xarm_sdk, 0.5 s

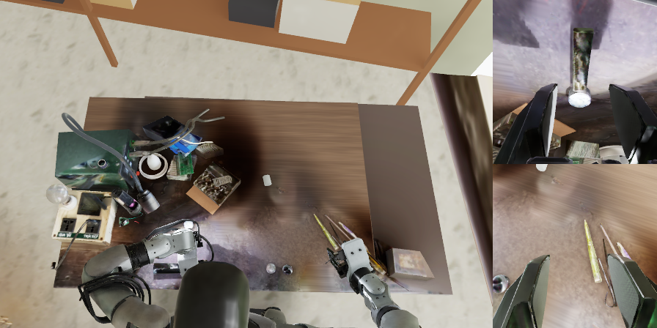R 234 -271 142, 71 34 -61, 42 -91 -1, 43. L 245 130 52, 21 6 -97, -24 97 1, 40. Camera 21 -31 1145, 40 1 -92, 7 -100 2
right.set_servo_cartesian([234.1, -270.6, 142.4, -178.6, -52.1, 23.6])
right.set_gripper_position(444)
left.set_servo_cartesian([245.0, 130.2, 52.2, 179.4, 12.9, -166.2])
left.set_gripper_position(415)

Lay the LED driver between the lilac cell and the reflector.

right.set_servo_cartesian([234.6, -270.4, 142.8, -178.7, -52.2, 23.7])
right.set_gripper_position(455)
left.set_servo_cartesian([253.2, 129.3, 58.2, 179.9, 14.5, -166.2])
left.set_gripper_position(412)
